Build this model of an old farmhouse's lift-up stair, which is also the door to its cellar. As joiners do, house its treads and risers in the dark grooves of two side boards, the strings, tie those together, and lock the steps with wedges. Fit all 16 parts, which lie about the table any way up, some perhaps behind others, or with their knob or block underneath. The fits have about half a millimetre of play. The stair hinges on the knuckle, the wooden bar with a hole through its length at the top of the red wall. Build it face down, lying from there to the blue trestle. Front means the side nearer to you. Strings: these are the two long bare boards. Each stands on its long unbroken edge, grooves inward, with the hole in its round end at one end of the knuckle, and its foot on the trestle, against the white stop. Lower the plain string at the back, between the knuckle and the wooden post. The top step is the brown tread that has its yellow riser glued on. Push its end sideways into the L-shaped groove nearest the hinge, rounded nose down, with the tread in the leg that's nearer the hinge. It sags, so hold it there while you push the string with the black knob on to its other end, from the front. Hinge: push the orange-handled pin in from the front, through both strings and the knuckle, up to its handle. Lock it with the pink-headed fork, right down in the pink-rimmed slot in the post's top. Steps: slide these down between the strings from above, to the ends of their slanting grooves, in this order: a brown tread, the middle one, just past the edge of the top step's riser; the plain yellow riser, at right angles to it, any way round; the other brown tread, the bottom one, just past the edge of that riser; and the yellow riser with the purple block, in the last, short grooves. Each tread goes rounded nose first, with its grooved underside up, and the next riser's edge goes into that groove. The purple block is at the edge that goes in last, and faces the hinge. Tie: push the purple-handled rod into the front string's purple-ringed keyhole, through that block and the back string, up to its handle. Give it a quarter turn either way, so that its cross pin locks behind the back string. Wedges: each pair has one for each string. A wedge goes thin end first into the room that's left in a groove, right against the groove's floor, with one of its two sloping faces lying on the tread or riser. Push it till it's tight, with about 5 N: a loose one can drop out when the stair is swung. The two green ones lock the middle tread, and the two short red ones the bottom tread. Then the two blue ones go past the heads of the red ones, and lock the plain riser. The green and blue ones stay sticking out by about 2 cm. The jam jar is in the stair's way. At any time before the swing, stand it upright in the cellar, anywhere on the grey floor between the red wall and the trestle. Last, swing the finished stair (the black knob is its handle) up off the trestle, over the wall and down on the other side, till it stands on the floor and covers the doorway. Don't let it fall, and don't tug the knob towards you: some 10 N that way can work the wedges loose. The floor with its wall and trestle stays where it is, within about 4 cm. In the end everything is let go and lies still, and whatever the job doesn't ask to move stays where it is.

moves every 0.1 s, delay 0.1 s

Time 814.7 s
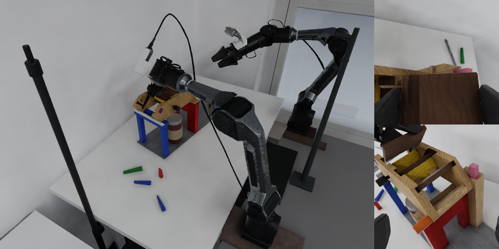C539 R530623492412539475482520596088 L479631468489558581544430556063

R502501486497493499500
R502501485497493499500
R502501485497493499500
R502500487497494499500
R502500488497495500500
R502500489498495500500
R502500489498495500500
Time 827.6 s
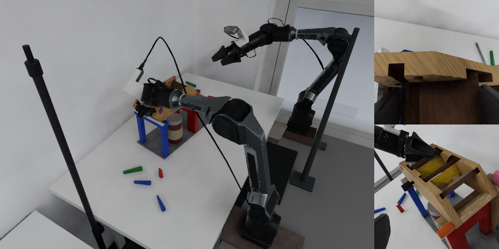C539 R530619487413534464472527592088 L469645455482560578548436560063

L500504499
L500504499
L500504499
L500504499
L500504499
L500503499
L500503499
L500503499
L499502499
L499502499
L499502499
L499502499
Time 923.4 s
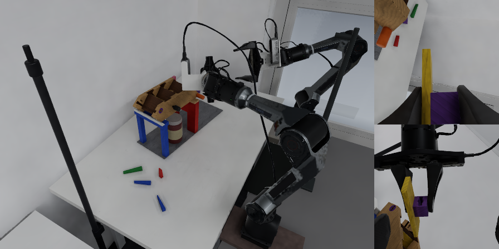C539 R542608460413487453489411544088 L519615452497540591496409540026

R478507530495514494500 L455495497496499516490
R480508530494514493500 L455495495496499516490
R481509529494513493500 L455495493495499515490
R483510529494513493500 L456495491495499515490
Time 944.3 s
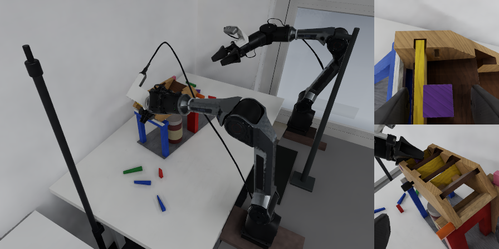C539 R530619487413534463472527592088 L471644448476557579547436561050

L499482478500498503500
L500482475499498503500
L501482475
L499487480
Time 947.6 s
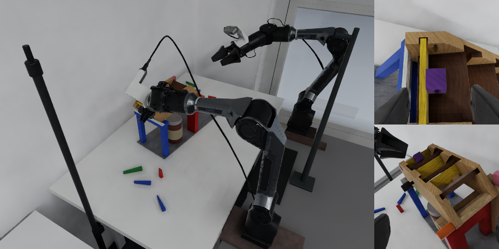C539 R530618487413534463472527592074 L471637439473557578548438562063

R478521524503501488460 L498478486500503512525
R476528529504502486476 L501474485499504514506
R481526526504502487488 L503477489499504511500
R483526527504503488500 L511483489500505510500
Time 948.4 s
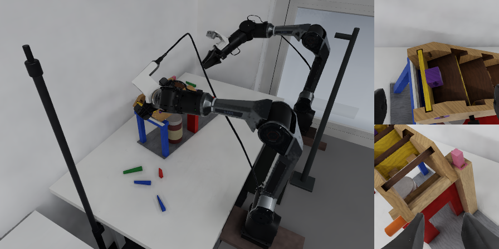C539 R517632502424556468481528594030 L475626429464549580567454558088

R486528536506505488500 L534498489503508509500
R488527536506506489500 L534501491504508509500
R490526536506506489500 L534503492504508510500
R492523534507506490500 L531504493504507509500
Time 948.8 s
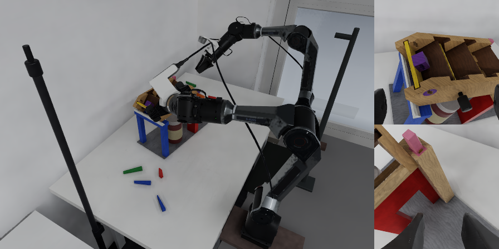C539 R512644513432569474490527596030 L486625423463541584578464552088

R495514526506504494500 L522504497504506505500
R497510523506504495500 L517504499504505503500
R497507521506504496500 L514505501503504501500
R498506521506504497500 L513506501503504500500
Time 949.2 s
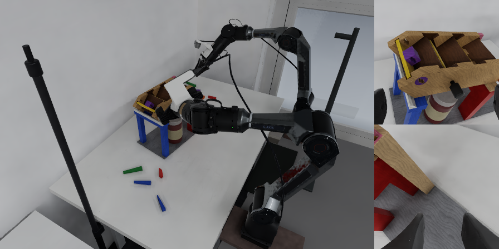C539 R510651519437574477494525597030 L491625421462536585582471549088

R499504519506504497500 L511506502503504500500
R499502517506503498500 L508506502503504499500
R499499515506503499500 L507505503503504498500
R500498514506503500500 L507505504503504497500
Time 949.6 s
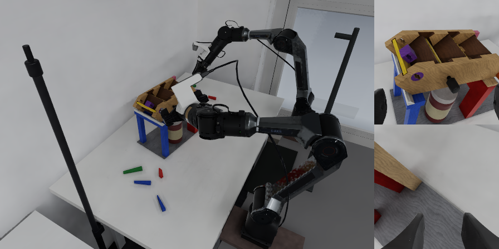C539 R509656524441578480498524597030 L494626419461533586584475548088

R500497514506503500500 L508505504503504497500
R500496515506502500500 L508505504503504497500
R499495515506502500500 L508505505503504497500
R500494512506502500500 L506505506502504496500
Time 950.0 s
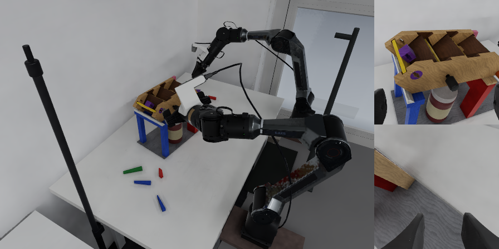C539 R508658526443580481500523597030 L496626418460531586585477548088

R501492509505502501500 L504505506502504495500
R501491507505502502500 L502505506502504495500
R501490506505501502500 L502505506502504495500
R501490506505501502500 L502505507502504495500
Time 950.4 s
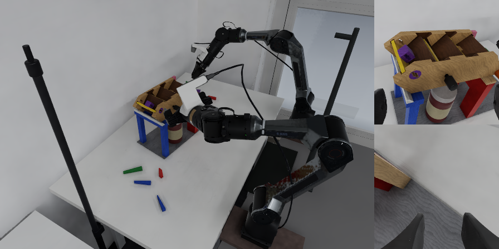C539 R508658527443580481500523597030 L496626418460531586585478548088

R501490506505501502500 L502506507502504494500
R501489506505501502500 L503506507502504494500
R501489506505501502500 L502505506502504494500
R501490506505501502500 L502505507502504494500
R501490505505501502500 L503505507502504494500
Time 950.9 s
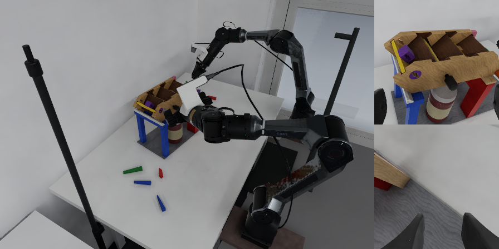C539 R508659527443580482500523597030 L496626418460531586585478548088

R501490505504501502500 L502505507502504494500
R500489505504501502500 L502505506502504494500
R500489505504501503500 L502505506502504495500
R500490505504501502500 L502505507502504494500
R501490505504501502500 L502505507502504494500
R501490505504501502500 L502506507502504494500
R501490505504501502500 L502505507502504494500
R501490505504501502500 L502505507502504494500
R501490505504501502500 L502505507502504494500
R501490505504501502500 L502505506502504494500
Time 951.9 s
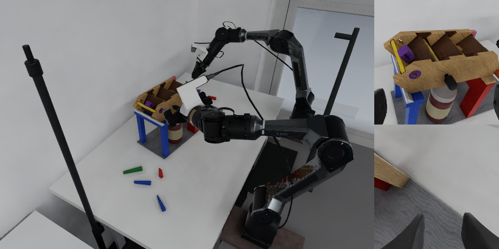C539 R508658527444581482500522598030 L496626418460531586585478548088

R500491504504501502500 L502505506502504494500
R500492503503501502500 L501505506502503495500
R499495502 L499505505502502496500
R499497502 L499505505502502496500
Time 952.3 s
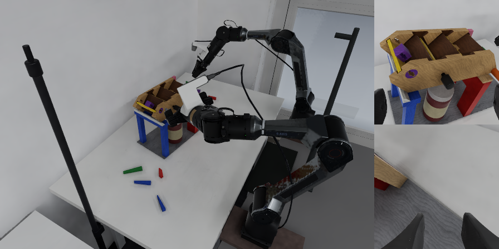C539 R509657528443581484500520598030 L497626419462531587586477546088

R499497502 L499505505502502495500
R499497502 L499506504501502495500
R499497502 L499506504501502495500
R499497502 L499506504501502495500
R499497501 L499506504501502496500
R499498501 L499506505501502496500
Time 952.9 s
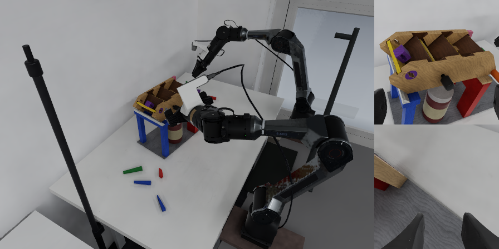C539 R509656528443580484500519598030 L497626419462531587586477546088

L499506505501502495500
L499506504501502495500
L498506504501502495500
L498506504501502496500
L499506504501502496500
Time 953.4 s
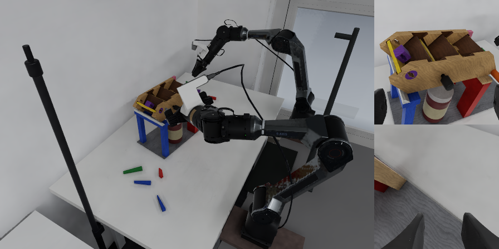C539 R509656528442580485501519598030 L497626419462531587586477546088

L499505505501502495500
L499505505501502495500
L499505504501502495500
L499505504501502496500
L499505504501502496500
R498510511501502497500 L504507502502502498500
R497520522503504494500 L509508500503502501500
R495528531504506491500 L514509498503503503500
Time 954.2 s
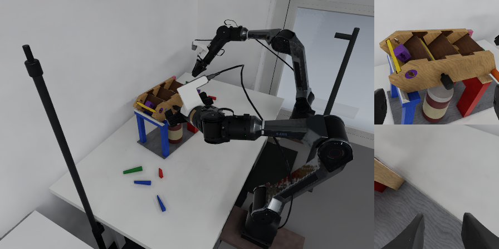C539 R508657529443581486502518598030 L498626419462531587586477546088

R497534536504507490500 L511505500503503502500
R499535538504507489500 L506503502502502500500
R501534537504507489500 L503502504502502498500
R503531534504507490500 L502502504502502497500
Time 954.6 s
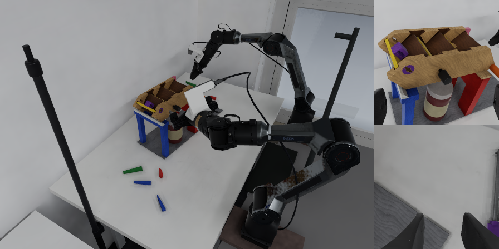C539 R507667540450586495510512599030 L500628417460528588587481545088

R504528530504506491500 L501503504502502496500
R505523526504505492500 L500503504502502496500
R505518523504504493500 L500503504502502496500
R504511515503503495500 L500503504502502496500
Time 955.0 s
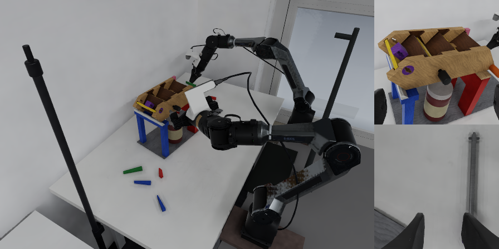C539 R507677549458591502518507598030 L500627417460528588587481545088

R505508513502502496500 L501503504502502496500
R505507513502502496500 L501503504502502496500
R505507513502502496500 L501504503501502496500
R505507513503502496500 L501504503501502497500
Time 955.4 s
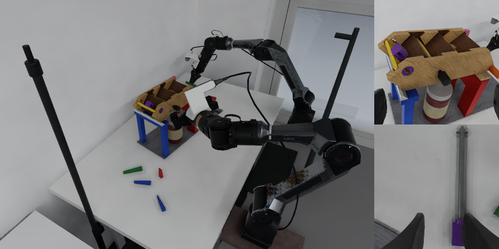C539 R507679552460592503520505598030 L500627417460527588587481545088

R505506512503502496500 L501504503501502497500
R505505511503502497500 L501504504501502497500
R505505511502502497500 L501504504501502497500
R504504510502501497500 L501504503501502497500
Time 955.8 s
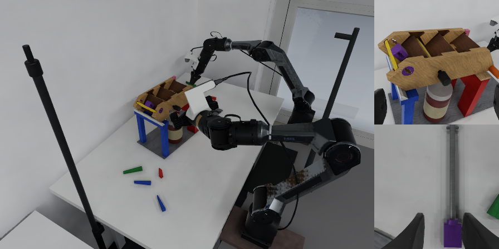C539 R508682554463593506522503597030 L500627417460527588587481545088

R504502509502501498500 L500504503501502497500
R504500507 L501504503501502497500
R505499506 L501504503501502497500
R504499505 L501504504501502497500
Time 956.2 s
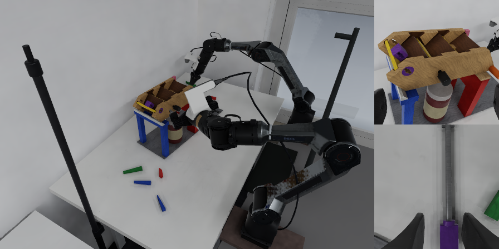C539 R508682555463593506523503597030 L500627417460527588587481545088

R504499505 L501504504501502496500
R504499505 L501504503501502496500
R504499505 L501504503501502497500
R504499505 L501504503501502497500
R504499505 L501504503501502497500
R503499503 L501504503501502497500
R501499501 L501504504501502496500
L501504504501502496500
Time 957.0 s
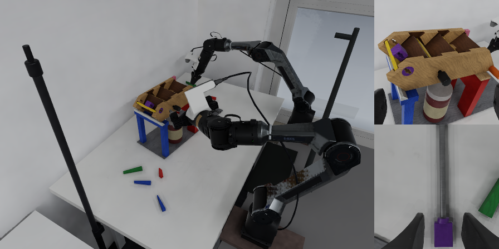C539 R509682556464593507523501597030 L500627417460527588587481545088

L501504503501502497500
L501504503501502497500
L501504503501502497500
L501504503501502497500
L501504503501502497500
L501504503501502496500
L501504504501502497500
L501504504501502497500
L501504503501502497500
L500504503501502497500
L501504503501502496500
L501504504501502497500
L501504504501502497500
L501504503501502497500
L500504503501502496500
L500504503501502497500
L501504503501502497500
L501504504501502497500
L501504504501502496500
L501504503501502496500
L501504503501502496500
L501504503501502497500
L501504504501502497500
L501504504501502497500
L501504503501502496500
L501504503501502496500
L501504503501502497500
R497509501 L501504503501502497500
R494519503 L501504503501502497500
R494517502 L501504504501502496500
R492519503 L501504504501502497500
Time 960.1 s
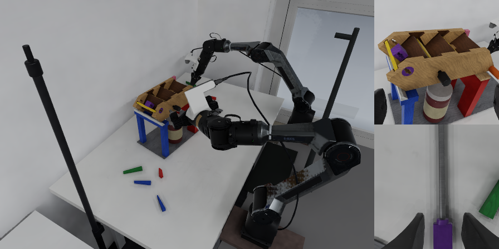C539 R508686557466594507524502597030 L500627417460527588587481545088

R491517503 L501504503501502497500
R490516504501499502500 L501504503501502497500
R492511503 L501504503501502496500
R493509502 L501504503501502497500
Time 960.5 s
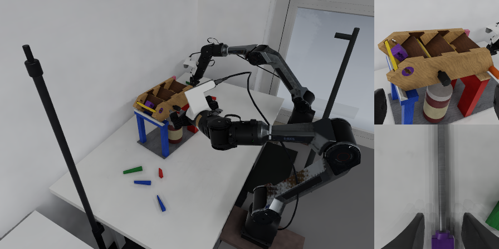C539 R507692557466594507523502597030 L500627417460527588587481545088

R493506502 L501504503501502497500
R492506501 L501504504501502497500
R492507501 L501504504501502496500
R492507501 L501504503501502497500
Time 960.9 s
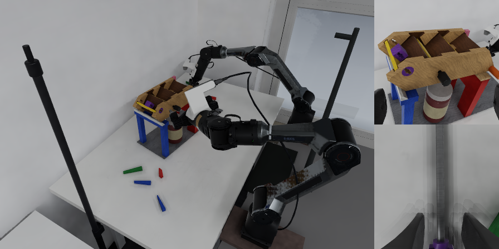C539 R506694558466594507523501597030 L500627417460527588587481545088

R492507501 L501504503501502497500
R493505501 L501504503501502497500
R495501500 L501504503501502496500
R495499500 L501504503501502497500
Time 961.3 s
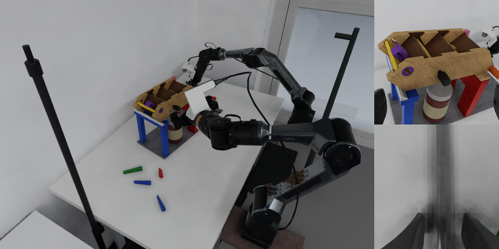C539 R505697558466594507523501597030 L500627418460527588587481545088

R496499500 L501504503501502497500
R496499500 L500504503501502497500
R496499500 L500504503500502497500
R496499500 L500504503500502497500
